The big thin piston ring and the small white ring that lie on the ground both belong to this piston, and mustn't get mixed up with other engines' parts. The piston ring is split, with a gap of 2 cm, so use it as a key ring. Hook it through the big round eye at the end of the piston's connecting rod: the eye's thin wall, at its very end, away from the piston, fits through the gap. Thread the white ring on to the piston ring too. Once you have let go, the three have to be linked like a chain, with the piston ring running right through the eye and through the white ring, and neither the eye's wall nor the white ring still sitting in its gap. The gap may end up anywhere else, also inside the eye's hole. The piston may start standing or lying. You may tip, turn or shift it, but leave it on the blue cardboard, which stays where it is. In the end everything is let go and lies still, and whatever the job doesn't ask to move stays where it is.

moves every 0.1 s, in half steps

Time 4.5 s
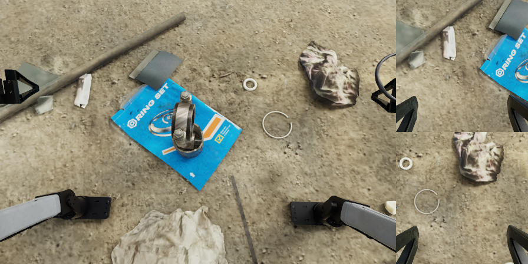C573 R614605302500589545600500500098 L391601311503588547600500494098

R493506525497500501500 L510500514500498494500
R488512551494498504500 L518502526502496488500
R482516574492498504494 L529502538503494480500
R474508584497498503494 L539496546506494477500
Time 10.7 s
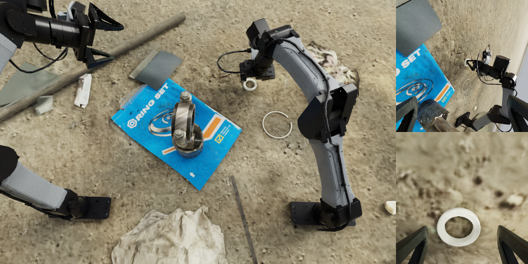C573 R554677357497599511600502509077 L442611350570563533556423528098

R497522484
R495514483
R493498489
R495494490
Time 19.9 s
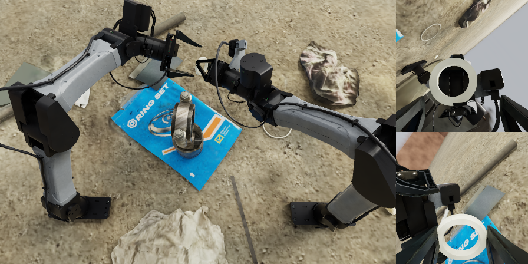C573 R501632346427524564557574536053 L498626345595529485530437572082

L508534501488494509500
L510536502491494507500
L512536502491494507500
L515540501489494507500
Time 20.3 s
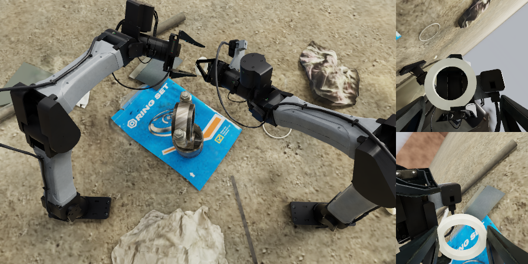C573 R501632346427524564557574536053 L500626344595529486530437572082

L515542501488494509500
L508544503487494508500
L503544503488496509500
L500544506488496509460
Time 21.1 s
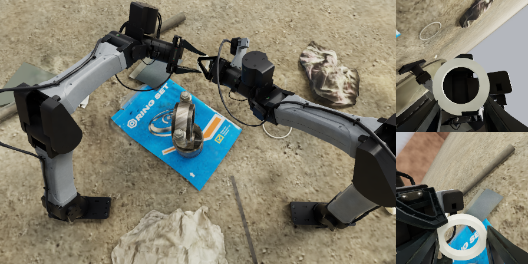C573 R502631347428524566557574536053 L502627343595529485530439573047

R494508494 L497534509494494506460
R494506494 L497532508494496506490
R494504494 L497530508494496506490
R494504494 L497528508495496507490
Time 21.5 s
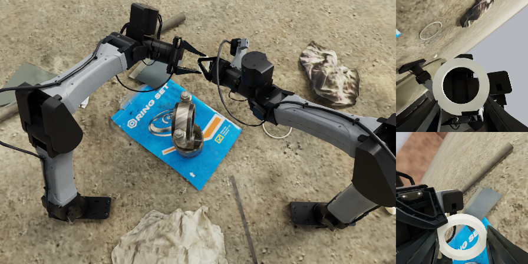C573 R502632347429525565558574534053 L502628343595528484530440574047

R494500494 L498524506496496505490
R494498494 L498520506498496506490
R496496494 L498518506498496506490
R496496494 L498516506498496506490
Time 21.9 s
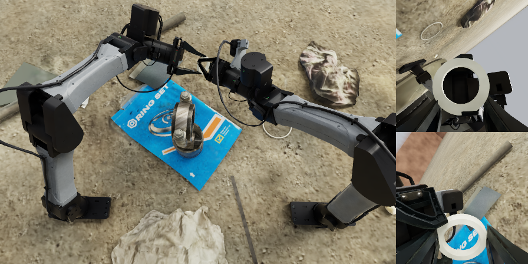C573 R502633347429526565558574534053 L502629343594529484531440574047

R496494494 L499516504498496506490
R496492494 L500512506
R495492496 L500512506
R495492496 L500510506
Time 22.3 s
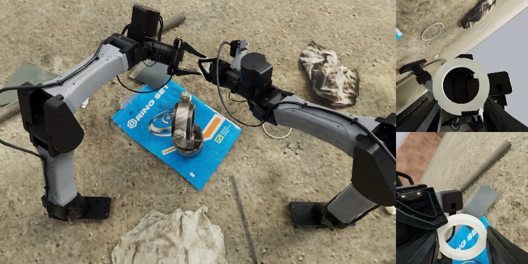C573 R503634347429526565558575533053 L502630343594529484531441574047

R495490496 L501508504
R495488496 L500506506
R495488496 L501506504
R495490496 L501506504
R495490496 L501506504
R495490496 L498506506
R495490496 L498506506
R495490496 L501506504
R495490496 L501506504
R495490496 L501506504
R495490496 L501506504
R495490496 L501506504
R497490497 L501506504
R497492497 L499506504
R495492496 L499506504
R497492497 L501506504
R497492497 L501506504
R497492497 L501506504
R497492497 L499506504
R497492497 L499506504
R497492497 L501506504
R497492497 L501506504
R497494497 L501506504
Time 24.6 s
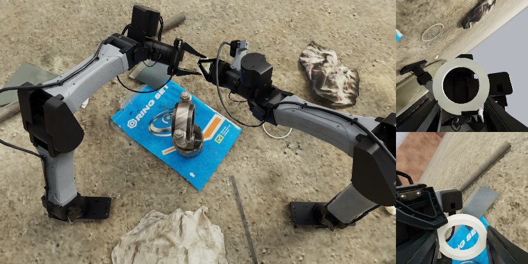C573 R503634347429526565559574534053 L502630343594529484531440574047

R497492497 L499506504499496502520
R497494497 L499506504499496502520
R496494499 L499508504497498503517
R527534525490512492490 L503472491500506494500
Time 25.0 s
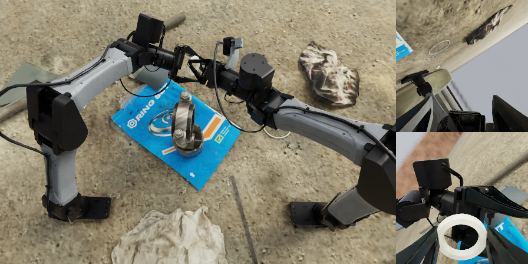C573 R495623340420516557548574547053 L501641345592538489532447579065

R546572551483524488490 L505430485508512484500
R546574551483524488490 L505420485509512480500
R536564541487520489490 L505422485509512480500
R524552528490516492490 L504428482508510484500
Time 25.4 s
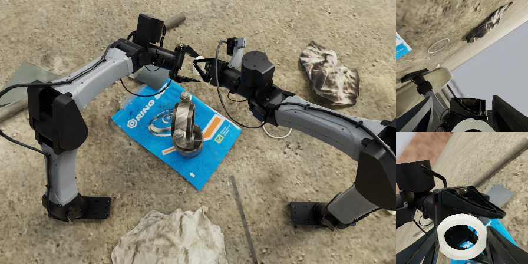C573 R499629344424522561554574540053 L501639345593536488531446578065

R514528516495512496490 L502438484507508488500
R510514508496508499490 L502454490505506491500
R507510505 L500474494502504494500
R504510501 L499490496
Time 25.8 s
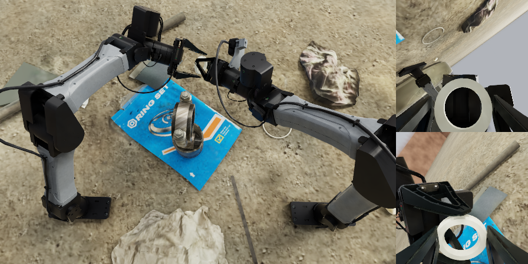C573 R500630346427523564556574537053 L502631344594531486530442575065

R501510498 L500506500
R501508498 L499512502
R499508497 L499512502
R499506497 L499512502
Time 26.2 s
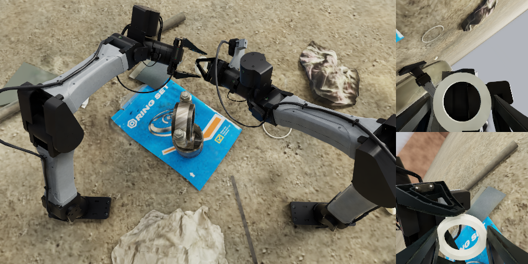C573 R501631346427524564556574536053 L502630344594530485531441575065

R499506497 L499512502
R499504497 L499512502
R499502497 L499512502
R499502497 L499512502
L499512502
L499510502
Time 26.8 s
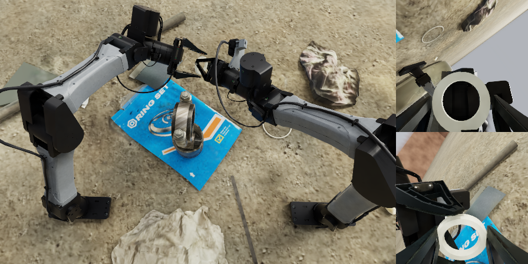C573 R501631346427524564557574536053 L502630344594531486530441575065

L499510502
L500510500
L500510500
L500508500
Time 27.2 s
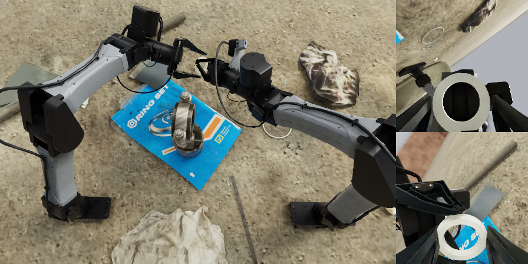C573 R501631346427524564557574536053 L502631344594531486530442575065

L500506500
L500506500
L500506500
L500504500
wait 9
L504506501
L505508504
L505508504
L502508505
L502508505500500500460
L502508505500500500460
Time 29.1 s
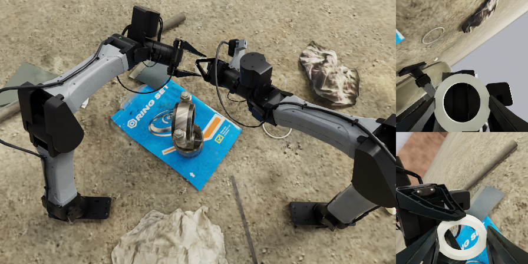C573 R501632346427524564557574536053 L501631344594531486530442576055

L502508505501500498460
L502508505501500498460
L503508503500500500460
L502508501
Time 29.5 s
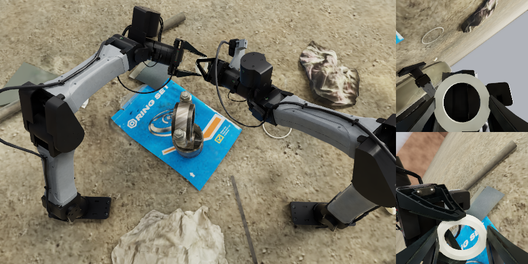C573 R501632346427525564557574536053 L502631344594531486530442575055

L501506503
L501506503
L501506503
hold
R500496500
R500496500
R500496500
R500494500
R500494500
R500494500
R500494500
R500496500
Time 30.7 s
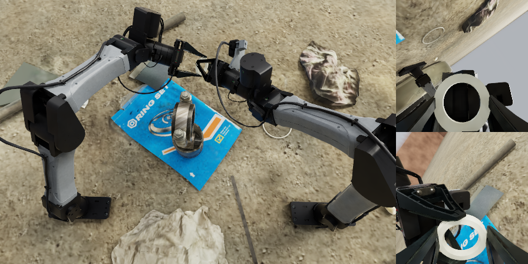C573 R501632346428525564557574535053 L502632344594531486530442576055

R500494500502500501527
R500496500502500501527
R500496500502500501522
L499486496
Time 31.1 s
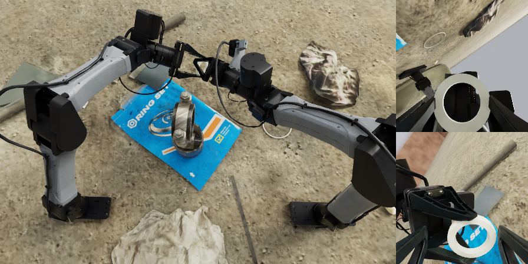C573 R501632346427525564557574536078 L502635345594533487530443577055

L500478494503504497490
L500478494501504496490
R506498496 L487476495
R510496491 L476478496
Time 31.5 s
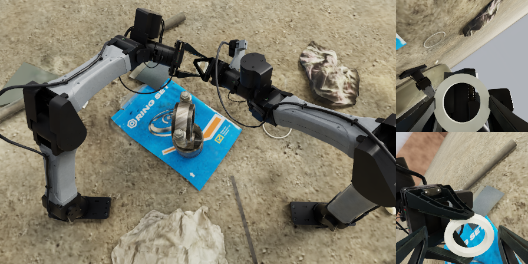C573 R501633346427525564557574535078 L502634345593533486531443576055

R516492485 L461472496
R519480482 L444462503504502495490
R523468478 L435454508511502493490
R525466479 L436446507518504492490
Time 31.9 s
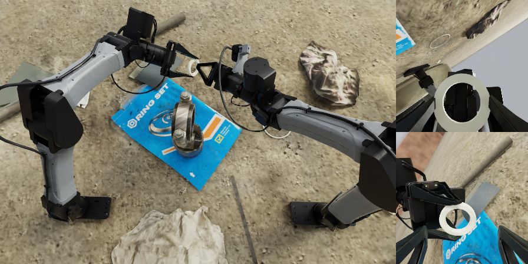C573 R504633343427526564557574535078 L494636346593534486532446578055

R525470479 L453444502527508491490
R526474480 L468444499536510488490
R528476482 L481448500547512487490
R530476483 L485458499553512487490
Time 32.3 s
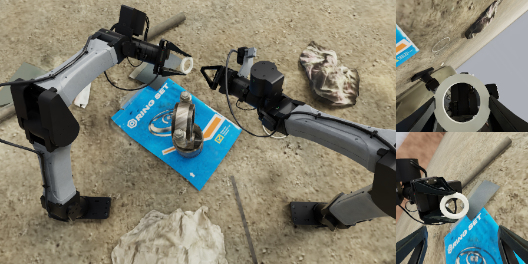C573 R507632339427526563557574535078 L490635348593534487533435568055

R533484486501502498500 L487468500557512489490
R534494489499504496500 L487480500556512493490
R536508494495504490500 L492488499555512494490
R537520497492506487500 L495492502557510495490
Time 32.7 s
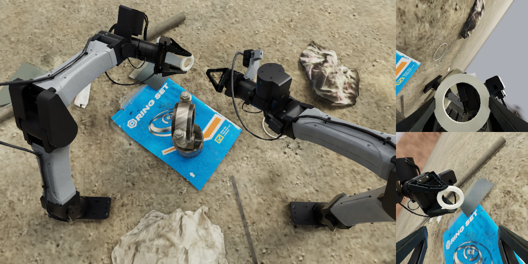C573 R511633336429530563560573532078 L490635350594532490533417545055

R538526501491508484500 L497498501556508497490
R537528503491508484500 L498498499556508497490
R538528507491510484500 L501496498556508499490
R540528508492510482500 L503492497558508500490
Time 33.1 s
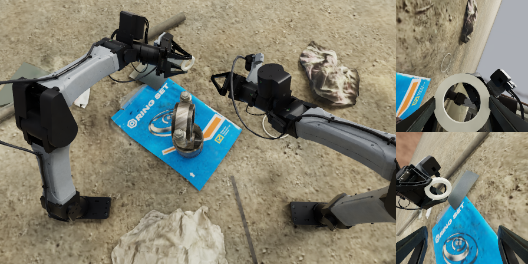C573 R515639335432540562565571526078 L491638352594533494533409523055

R531514509496508488500 L499484496543506499490
R530510511498510489500 L503484492540506500490
R530510511496510488500 L505482491539506499490
R530512511497510486500 L506482489537506498490
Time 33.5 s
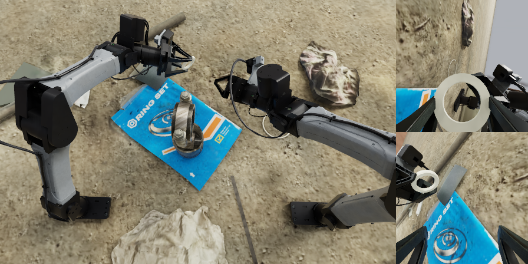C573 R519645334437549560571567520078 L491640354594533498533406501055

R525500513502508490500 L507480488528504499490
R521494514503508492494 L505478485523504500490
R522496514501508492494 L507476488523504500490
R523498513499508491500 L507476488526504499490
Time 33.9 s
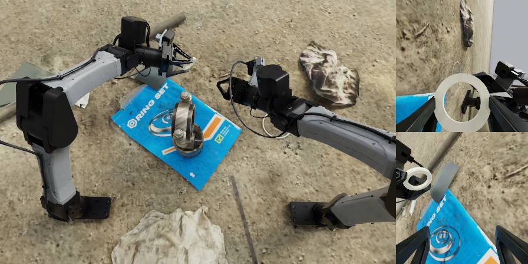C573 R521647334439553559574565518073 L491641354594533500533406492054

R522496514501508492500 L507478488528504499490
R520494516501508492500 L507482486525504501490
R517490517503508492500 L505478487521504501490
R514484520506508496500 L505474487515502499490
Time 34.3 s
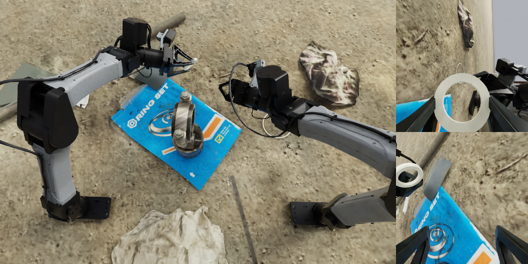C573 R523650333442558557576563514073 L492642354594533501533407482054

R510478520508506496500 L503474486511502500490
R510478520507506498500 L501474485506500500490
R510478520507506498500 L501474485506500500490
R510478520507506498500 L501474485
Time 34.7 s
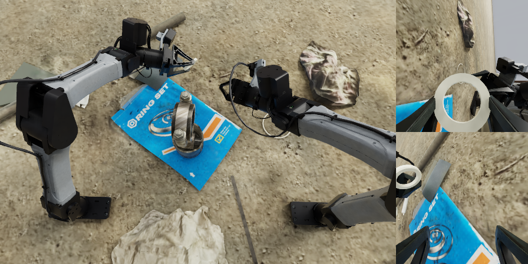C573 R524650334443558558577562514073 L492641354594533502533408479054

R505478517507504498500 L502474488
R502482511 L503482492
R502490507 L501496496
R501494503 L498506499
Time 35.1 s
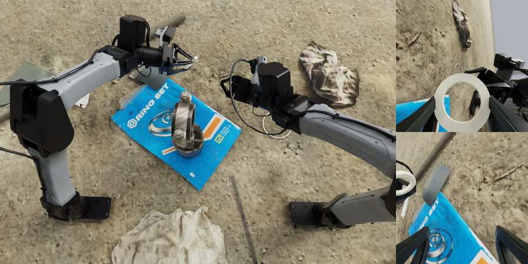C573 R525648336444557561578561514073 L493638353594533502532408477054

R500496500 L498508499
hold
hold
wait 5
R509510499493502495494 L505506504515504499490
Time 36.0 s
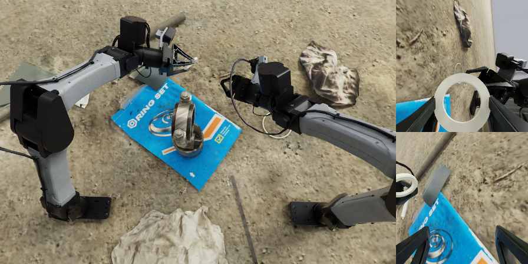C573 R525648336444556561578561514073 L493639353594533502533408477054

R518524496489504490494 L509512505532506499490
R527530497488506485491 L511518504544508501490
R530532500487506483494 L515528501545508504490
R532532501487506483491 L515526501550508503490
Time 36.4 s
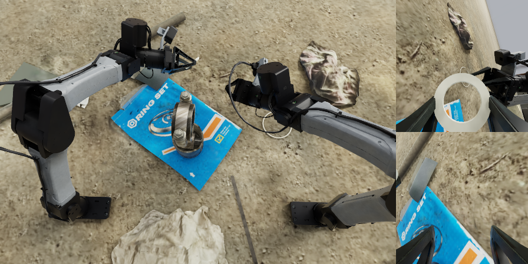C573 R529652334450565557582556508062 L494639353595531505531414459054

R532532501489506483494 L515526501550508503490
R533538497487506483491 L512528502549508505490
R534542495486506480494 L514528503551508506490
R534540495484506479491 L514528503553508506490
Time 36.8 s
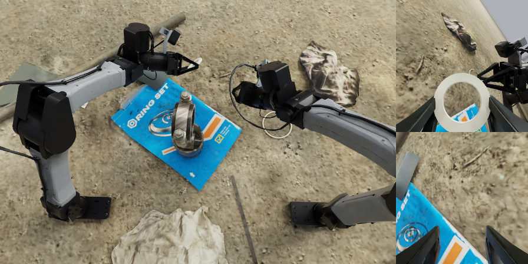C573 R535656332459575552588548501050 L496640353595529510528431433054

R534542495484504479494 L512532502551506506490
R534544493484504479492 L512534502551506506490
R535550491482504479494 L512534502550506508490
R536552488482504479491 L512534502550506509490
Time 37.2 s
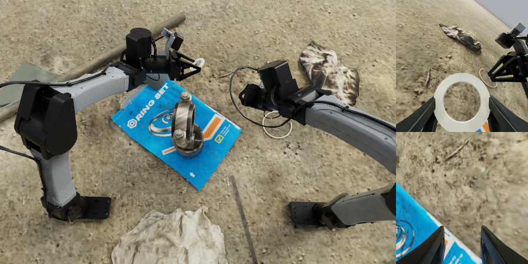C573 R540659329467582546592539496039 L498641353595526515526454415054

R538550488482504479493 L510536502550504509490
R539548486482504479493 L510538502550504508490
R537546486482504479495 L510538502550504509490
R538544484480504480500 L510538502548504509490
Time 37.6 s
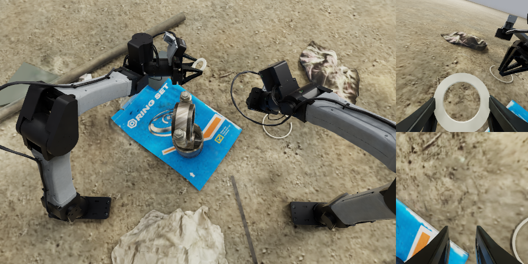C573 R547662325476589539595529491030 L500641353595523519524480405054

R538544482480504480500 L508542501547504511490
R540544483480502480500 L506544500547502511490
R539544480480502478500 L507546498547502511490
R540544478480502478500 L507546498546500513490
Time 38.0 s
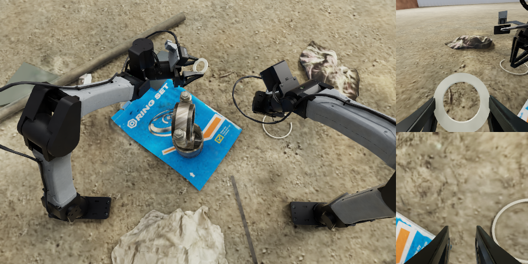C573 R552665322484594531597520488030 L501641352595519523522505403054

R540544478480502478500 L507546498546500513490
R540544478482502481500 L506546500546500513490
R537544479483502481500 L504544501542500513490
R530542481485502484500 L502546501529500513490
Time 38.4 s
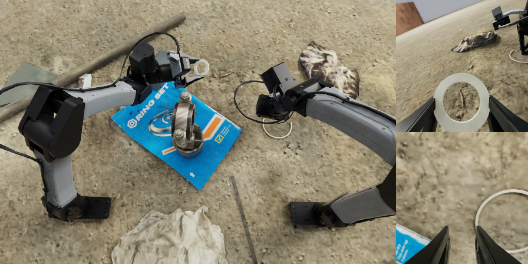C573 R558667318493597523598510486030 L502642351595516527520534408054

R526546482486500486500 L502548501522498510490
R521546484485500488500 L502544501518498509490
R521548482487500489500 L504544501512498509490
R519550482487500489500 L502544501510498508490
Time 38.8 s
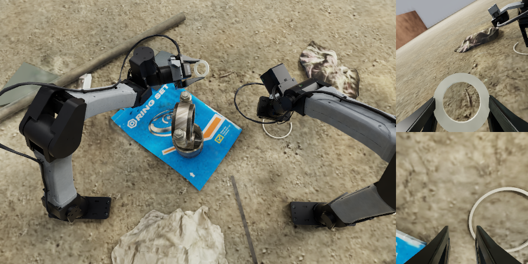C573 R560669317496598521599507486030 L502642350595514528519546413054

R520548480487502489500 L502542501508498507490
R523552478485502488500 L502546501508498507490
R523554477485502488500 L504544501506500506490
R521550478486502491500 L504544501502500507490
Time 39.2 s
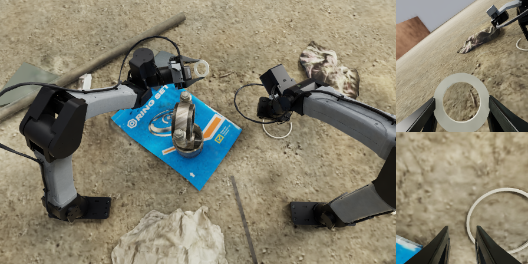C573 R561670317498598520599505485030 L502642350595512529519553417054

R519544477486500491500 L504546501495500507490
R517544476488500491500 L502546501494498506490
R517544476488500491500 L503546503492498505490
R517544476486502491500 L502546501492498505490
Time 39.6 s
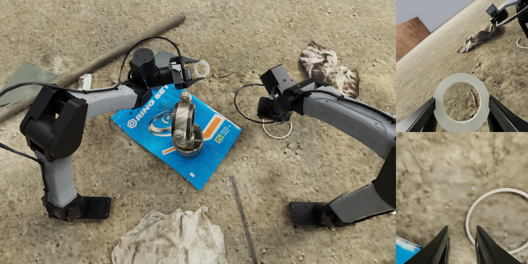C573 R561671317498598519599505486030 L502643350595513530518554418054

R517544476486502491500 L502540501492498504490
R514536479489502494500 L502528501495500502490
R509520486493502495500 L500514500
R504508495
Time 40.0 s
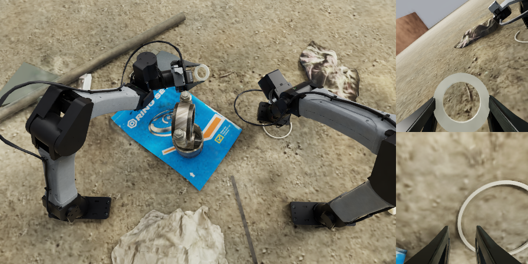C573 R563676314501599514599501485030 L502648350594516530518552417054

hold
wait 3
R497504497500498500500
R495510496
R494516494
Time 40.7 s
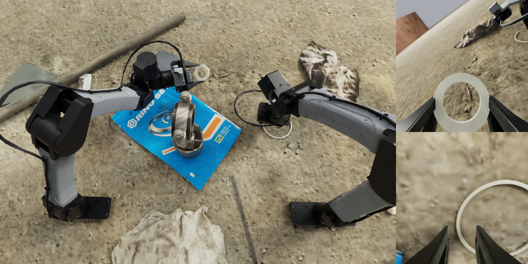C573 R563677314502599514599500485030 L502648350594516530518552417054

R492518493500496500500
R494514494
R493514495
R492514497
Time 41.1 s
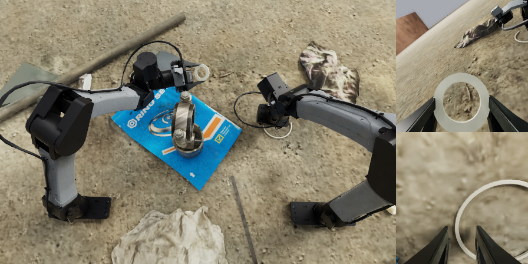C573 R563679314502599514599500485030 L502648350594516530518552417054

R492516497
R492516497
R492512497
R493506495
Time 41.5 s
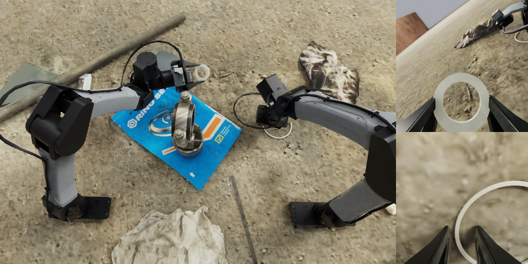C573 R563681314502599514599500485030 L502648350594516530518552417054

R493506495
R493506495
R493506495502498501470
R493506495502498501470
R497506490498498499492
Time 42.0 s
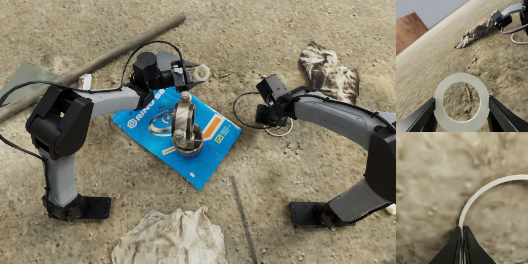C573 R563681315501599515599501485005 L502648350594516529517552417054

R500506489
R500506489
R500506489
R500506489
R500506489
R500506489
R500506489
R500506489
R500506489
R500506489
R500506489
R500506489
R500506489
R500506489
R500504489
R500506489
R493482489493490502496 L502500501
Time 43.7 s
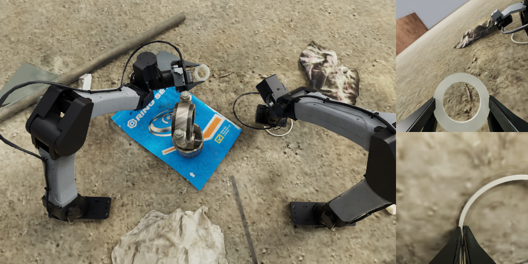C573 R563681314501599516599501486005 L502648350594516529517552417054

R488460491490482505496 L504500499
R475442497487470512496 L509502499
R456426520494460523496 L512500496
R444422537499454532496 L517500495501500498490
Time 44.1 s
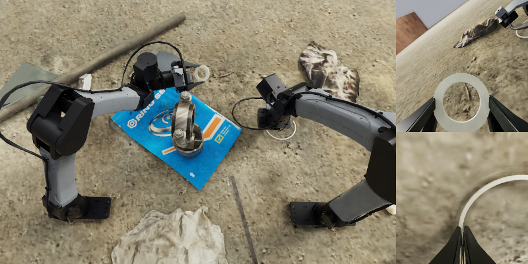C573 R563678308502600503600498496005 L502649350594516529517552416054

R443426541502452537496 L520498492501502496490
R448434537500450536496 L522500493
R453440536500450536496 L519502494
R452444534501450539496 L519498494499500496490
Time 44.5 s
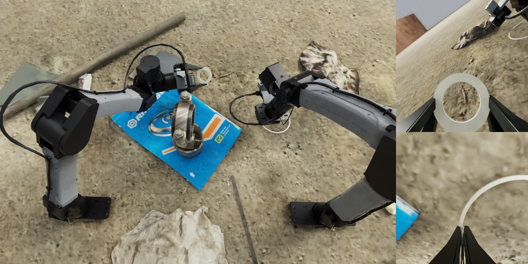C573 R557671310488599496597513522005 L504650348595515528517552416054

R452446532503450539496 L520494497
R454444532506452543496 L520498497
R454444534508452543496 L518500496501500498490
R456442533509452546496 L518498496
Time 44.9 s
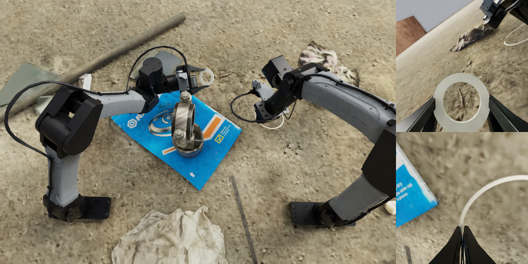C573 R553669311477597489588525540005 L506651347595514527516551416054

R456442533509452546496 L518496498501500496490
R456440533513452547496 L520496497
R455438535516454550496 L520496497
R458436534518456551496 L521496495499500496490
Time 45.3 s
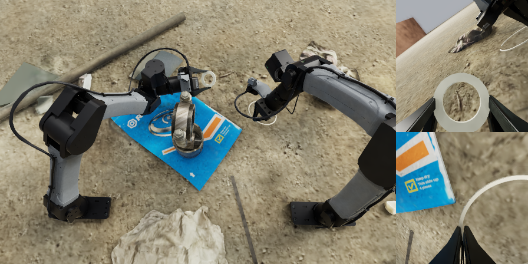C573 R549665312463591480569541559005 L508652346596512525516551416054

R460434534518456551496 L520496497
R462434535521458552496 L518496498
R461432537523460555496 L518496498
R466430536525462556496 L520492497501498496490
